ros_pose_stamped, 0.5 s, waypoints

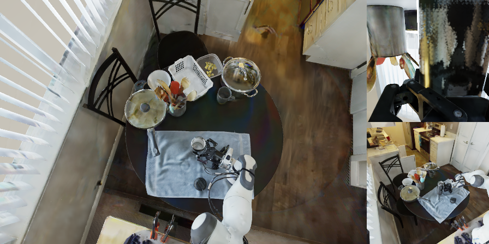R 649 6 121, 24 97 -1, -97 24 1, 86. Camera 474 24 1228, 25 9 -96, 30 -95 -1
pose: {position: {x: 0.6487, y: 0.0059, z: 0.1210}, orientation: {x: -0.435, y: 0.564, z: 0.437, w: 0.549}}
gripper: {position: 0.0861}

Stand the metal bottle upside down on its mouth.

pose: {position: {x: 0.6476, y: 0.0065, z: 0.1571}, orientation: {x: -0.200, y: 0.680, z: 0.611, w: 0.353}}
gripper: {position: 0.0460}
